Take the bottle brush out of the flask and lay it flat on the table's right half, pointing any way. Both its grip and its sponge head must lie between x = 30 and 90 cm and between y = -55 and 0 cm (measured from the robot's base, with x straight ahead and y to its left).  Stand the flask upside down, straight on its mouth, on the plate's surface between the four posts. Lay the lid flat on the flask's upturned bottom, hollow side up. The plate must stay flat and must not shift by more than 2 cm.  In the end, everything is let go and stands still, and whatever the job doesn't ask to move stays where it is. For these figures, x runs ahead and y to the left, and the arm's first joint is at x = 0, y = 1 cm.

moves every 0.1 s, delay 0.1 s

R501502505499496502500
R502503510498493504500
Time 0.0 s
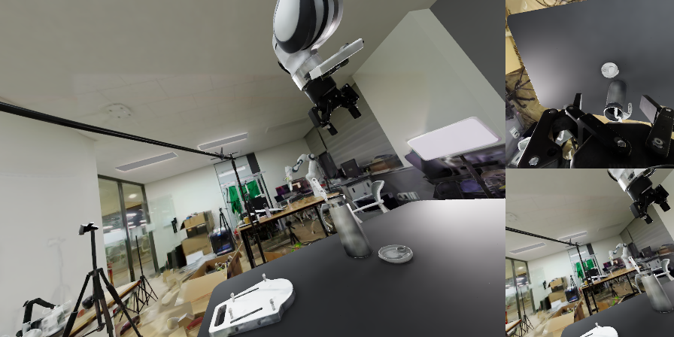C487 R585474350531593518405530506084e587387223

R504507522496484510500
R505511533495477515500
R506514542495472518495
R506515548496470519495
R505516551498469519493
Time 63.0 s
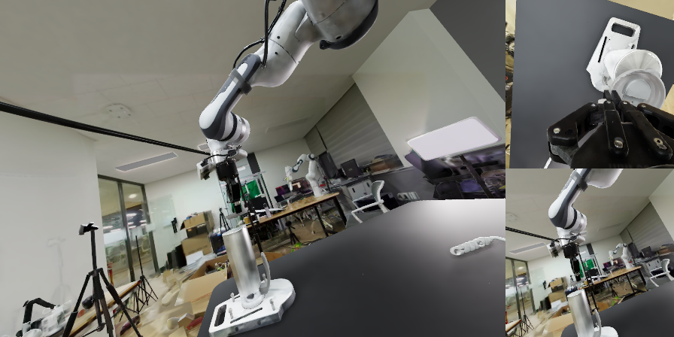C487 R483507381497600497470502595003e573416304

R485519516503503497497
R494518513503504497497
R498517511503504497497
R499513510504503497497
R499510509504503497497
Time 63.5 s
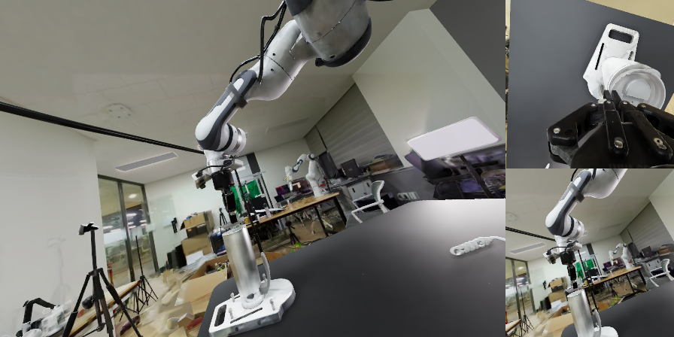C487 R478513383497600495470504595003e568423308

R498506509505503497497
R497503509505503497497
R497502509505502497497
R497502509505502497497
R498502509505502497497
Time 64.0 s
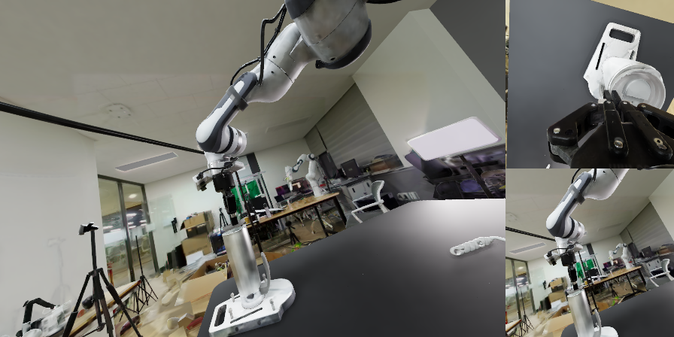C487 R478515383498600495471504596003e568424308

R498502507504502498497
R498502505503502499497
R499501503
R499500502
hold
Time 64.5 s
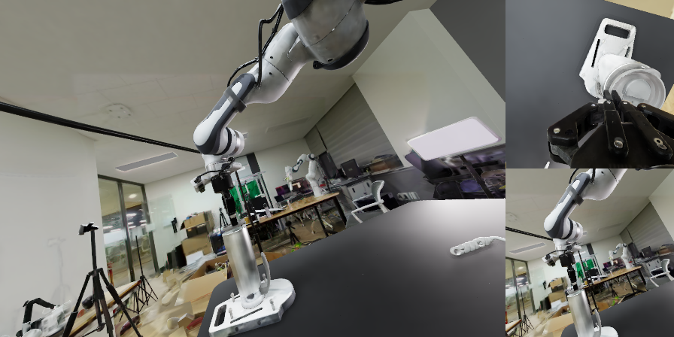C487 R477515385500600499473501596003e566425308

hold
hold
R501500499500500500514
R501500499500500500509
R501499499500500500509
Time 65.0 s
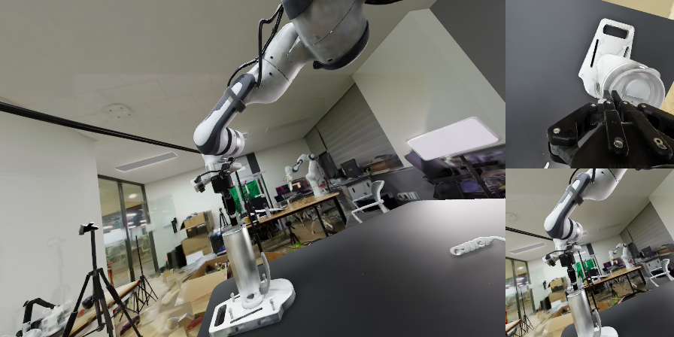C487 R477515386500600500473500596008e566425308

R501498499
R501491499
R502483499
R508471491499499500514
R515460481499499499514
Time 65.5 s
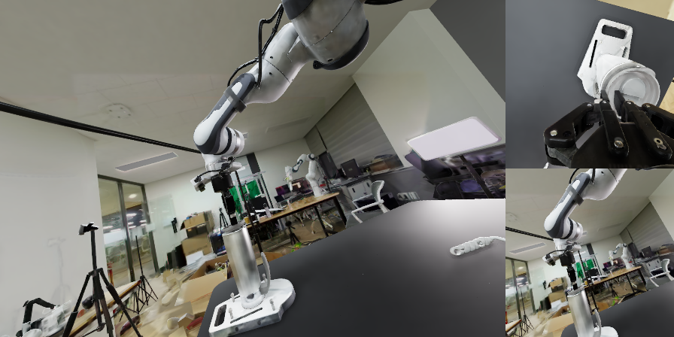C487 R477514386499600500473499596014e567424307

R530455463498499499540
R544455447497499498531
R548465443497499497540
R547475447498500497534
R536487460499499498525
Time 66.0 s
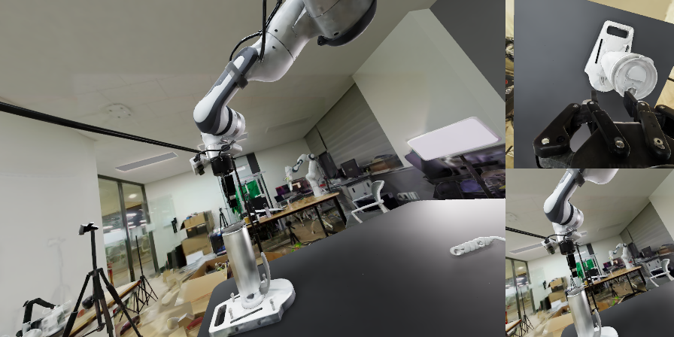C487 R483500379498600500473499596046e573413302

R525496471499499499517
R516501479498499499508
R510502484
R507500486
R506498489
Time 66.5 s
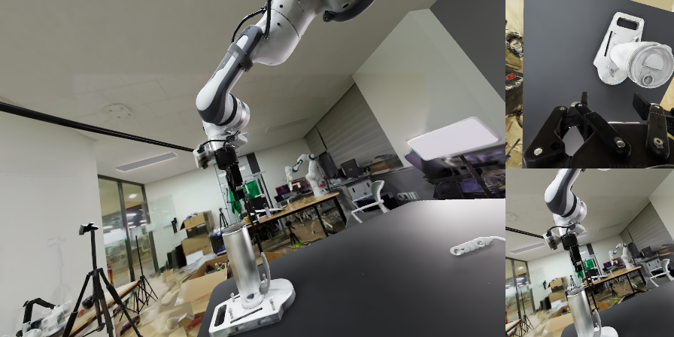C487 R489498372500600500474500596067e578405295

R504497493
R502497496
R500498498
hold
hold
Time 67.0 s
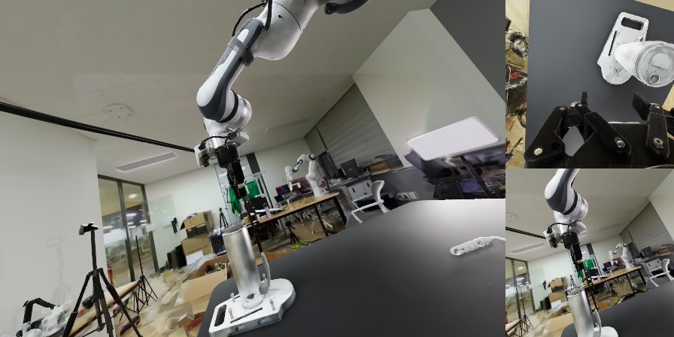C487 R491497370500600499473501596067e579403293

R499501502
R499501502
R499501502
R498501502
R498501501
R498501501
R498501501
R498501501
R498501501
R498501501
R498501501
R498501501
R498501501
hold
R499499501
R499499501
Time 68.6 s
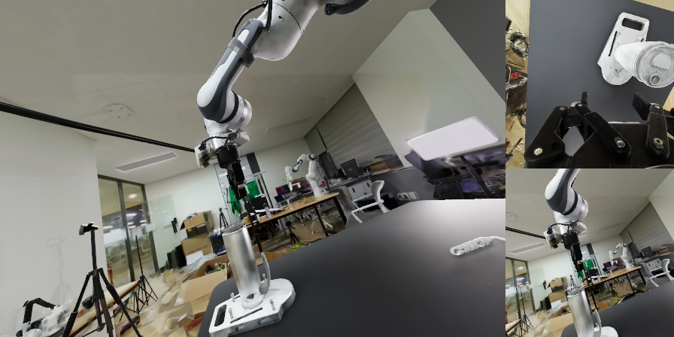C487 R491498370500600499473501596067e579403293

hold
hold
hold
hold
hold
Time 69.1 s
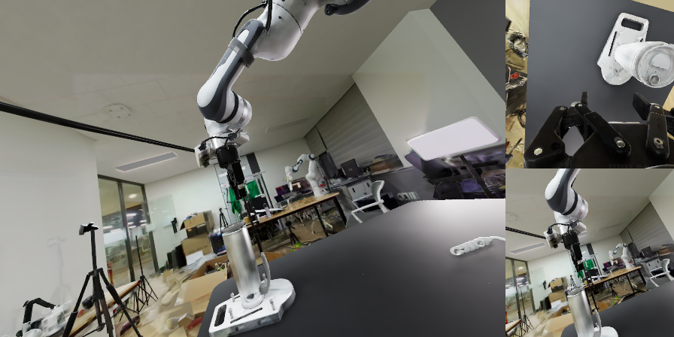C487 R490498370500600499473501596067e579403294

done
